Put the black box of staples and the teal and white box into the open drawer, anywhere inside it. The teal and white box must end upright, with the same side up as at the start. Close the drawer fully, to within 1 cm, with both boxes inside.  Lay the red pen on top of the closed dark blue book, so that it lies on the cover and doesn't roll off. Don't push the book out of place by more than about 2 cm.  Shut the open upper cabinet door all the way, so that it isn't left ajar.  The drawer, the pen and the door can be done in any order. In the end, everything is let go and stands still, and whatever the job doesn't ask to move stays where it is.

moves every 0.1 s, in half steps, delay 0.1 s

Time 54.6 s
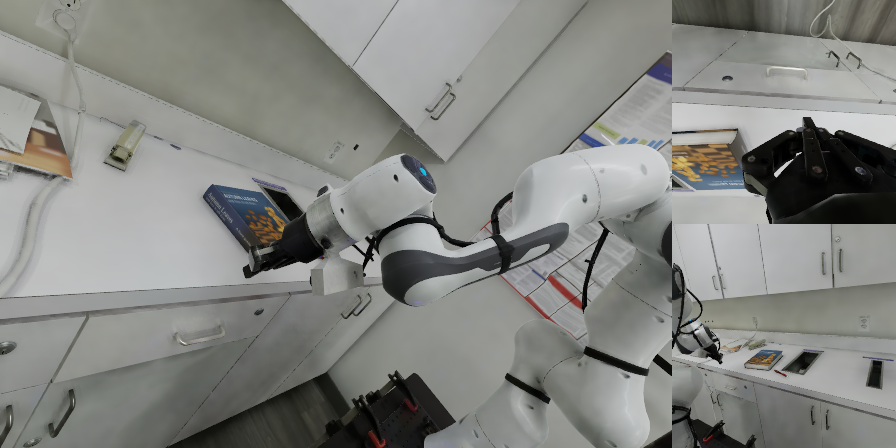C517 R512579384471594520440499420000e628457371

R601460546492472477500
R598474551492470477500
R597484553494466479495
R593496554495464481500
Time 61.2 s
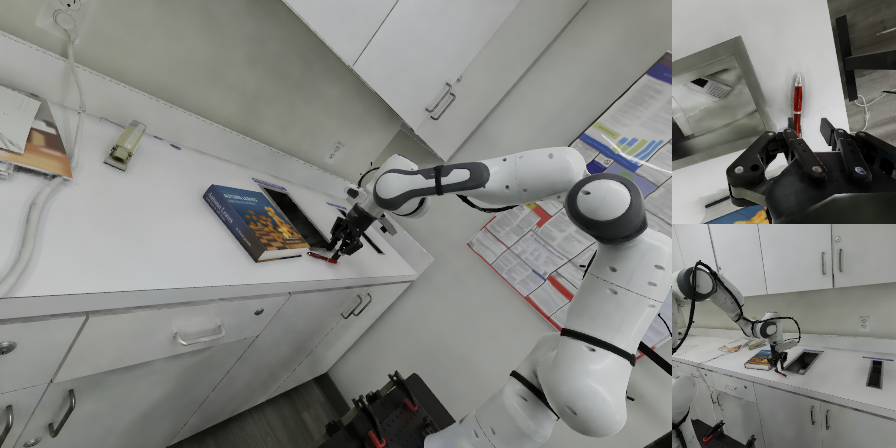C517 R562591474501600499547499412041e627463398

R488530511
R488530511
R488532511
R488534511
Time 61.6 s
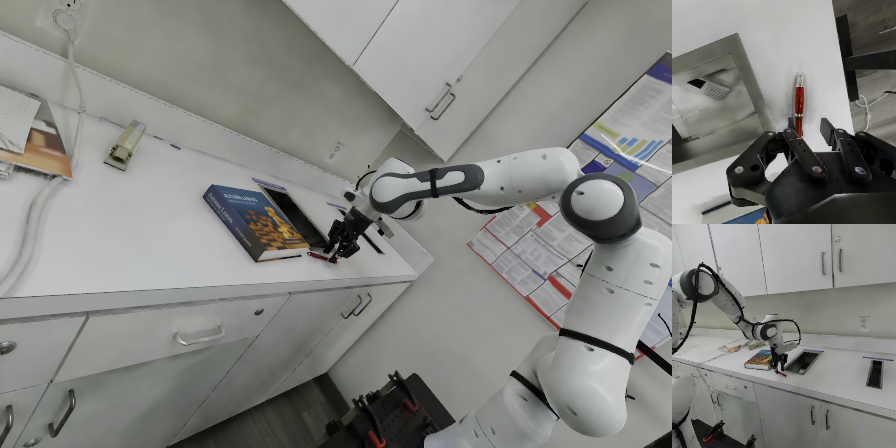C517 R561593474502600499547499412041e626464399

R490532511
R490526511
R490520511
R490516511
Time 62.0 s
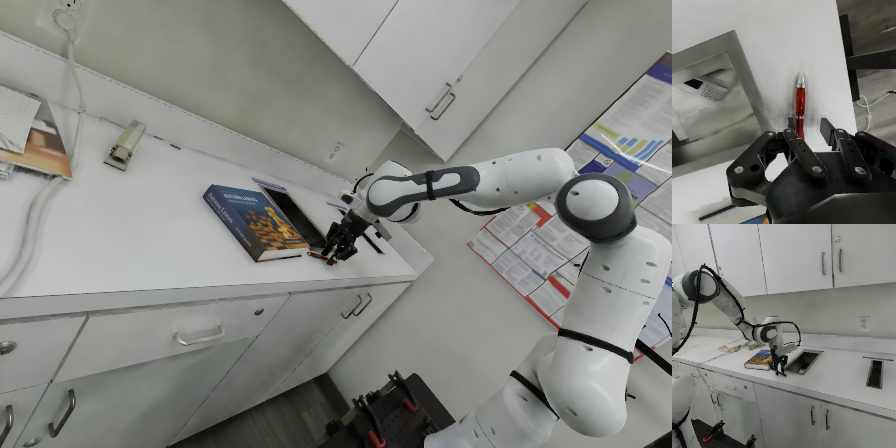C517 R561596474502600499547499412041e625465399

R490514511
R492514510499496502460
R496510509499496502460
R496506507500496500463
